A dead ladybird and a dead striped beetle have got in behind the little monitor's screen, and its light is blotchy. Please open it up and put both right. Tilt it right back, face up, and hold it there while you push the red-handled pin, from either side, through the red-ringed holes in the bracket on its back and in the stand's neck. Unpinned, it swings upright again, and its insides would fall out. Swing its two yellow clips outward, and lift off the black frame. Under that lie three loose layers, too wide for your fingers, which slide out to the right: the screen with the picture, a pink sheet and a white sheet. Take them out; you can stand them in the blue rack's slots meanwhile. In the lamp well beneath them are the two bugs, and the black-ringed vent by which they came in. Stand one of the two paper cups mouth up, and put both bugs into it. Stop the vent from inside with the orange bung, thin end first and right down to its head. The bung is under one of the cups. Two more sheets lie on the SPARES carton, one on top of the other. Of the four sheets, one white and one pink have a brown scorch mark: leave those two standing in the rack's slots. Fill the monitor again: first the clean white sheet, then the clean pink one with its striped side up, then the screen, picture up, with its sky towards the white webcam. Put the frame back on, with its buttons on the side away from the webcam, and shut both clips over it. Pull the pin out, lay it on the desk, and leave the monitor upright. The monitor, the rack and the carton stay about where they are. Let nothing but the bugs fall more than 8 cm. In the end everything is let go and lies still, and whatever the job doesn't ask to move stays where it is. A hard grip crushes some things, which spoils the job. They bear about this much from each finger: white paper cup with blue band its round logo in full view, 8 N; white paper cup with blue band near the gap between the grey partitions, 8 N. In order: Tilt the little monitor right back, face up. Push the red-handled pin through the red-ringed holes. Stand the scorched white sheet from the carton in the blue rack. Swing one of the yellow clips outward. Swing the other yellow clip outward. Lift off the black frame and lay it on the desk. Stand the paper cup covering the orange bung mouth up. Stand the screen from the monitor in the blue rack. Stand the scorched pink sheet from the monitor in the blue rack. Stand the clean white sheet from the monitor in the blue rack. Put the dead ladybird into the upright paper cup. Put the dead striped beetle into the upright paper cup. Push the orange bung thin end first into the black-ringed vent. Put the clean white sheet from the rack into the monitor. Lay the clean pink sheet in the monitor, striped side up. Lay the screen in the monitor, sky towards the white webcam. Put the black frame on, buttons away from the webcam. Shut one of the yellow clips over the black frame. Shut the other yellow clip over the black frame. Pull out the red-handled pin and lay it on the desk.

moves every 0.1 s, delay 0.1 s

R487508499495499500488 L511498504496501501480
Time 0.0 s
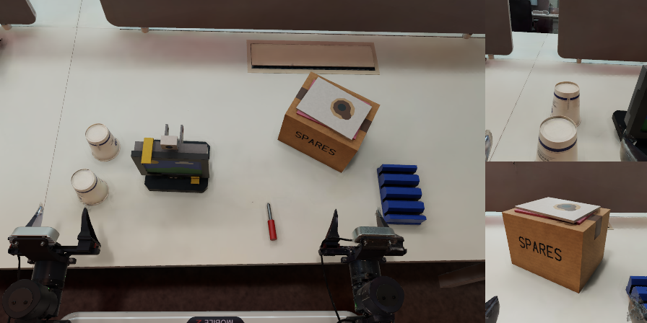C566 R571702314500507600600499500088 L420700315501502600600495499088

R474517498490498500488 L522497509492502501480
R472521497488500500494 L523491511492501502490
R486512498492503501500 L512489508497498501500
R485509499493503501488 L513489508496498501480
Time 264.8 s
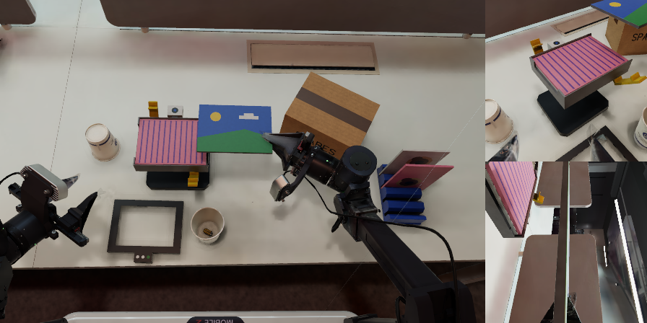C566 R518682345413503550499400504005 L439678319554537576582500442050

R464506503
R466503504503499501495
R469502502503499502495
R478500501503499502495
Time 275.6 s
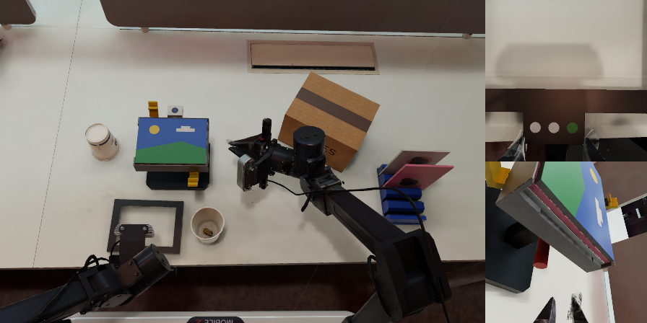C566 R504704350413531537498421561014 L455738293500591542600500498040

R506505502484500500505 L502485500
R506505502484500501500 L501470499
R505504500489500501500 L501474500
R504503500491500501500 L497475496501500501490
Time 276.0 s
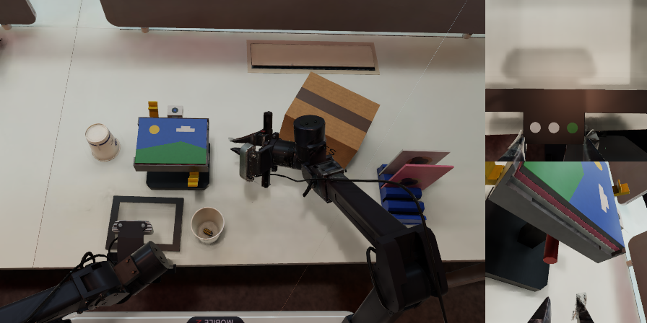C566 R505705351413538531497432574018 L456730293502591542600499498040

R504501501491500501500 L495469493502500501490
R505501502490500501500 L495463495503500500490
R505502502489500500505 L493463497504499501490
R505502501489500500505 L493462496504499502490
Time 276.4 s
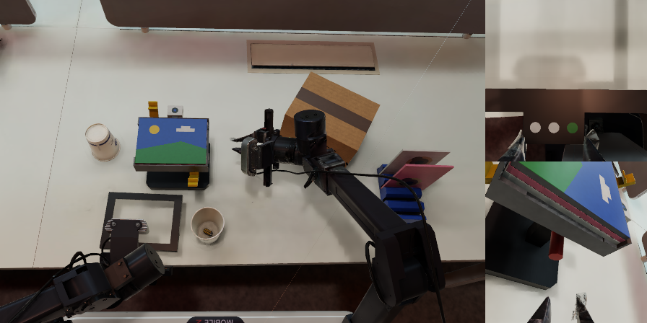C566 R506706352413541527497439579019 L455720291503590544600499497040

R505502500489500501500 L493460497504499501490
R504502500492500501500 L494475499503499501490
R504501500492500501500 L495475501504499501490
R504501501491500501500 L497468502504499501490
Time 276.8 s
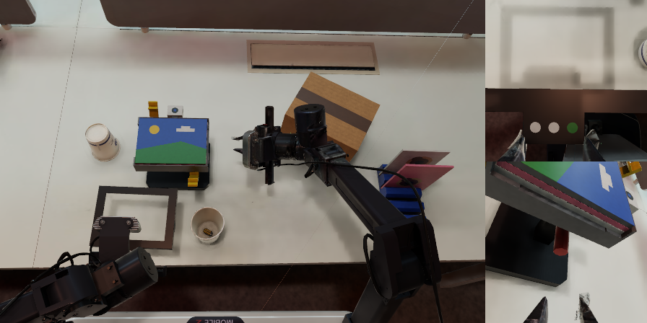C566 R507707352413544522496449586022 L454707289502588547600499497040

R505501501490501501500 L497459504506499501490
R504501500493501501500 L496475503504499502490
R503501500492500502505 L499478509503499502490
R504501501489500502505 L504472516503499501490
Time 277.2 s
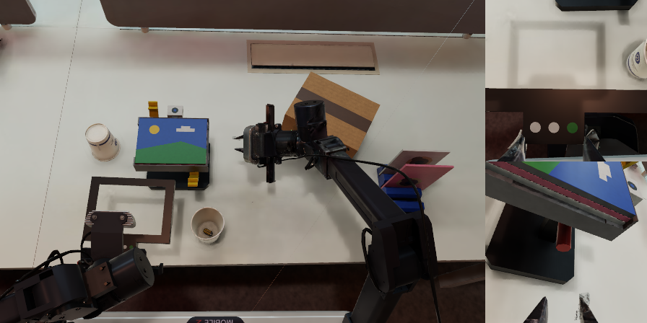C566 R507707353413546519496457590024 L454696291501586550600500498040

R505501500489500501500 L505473517503500500490
R505501499490500501500 L508482522501500502490
R504500500490500501500 L512488528
R504501501489500501500 L517489532498501500490
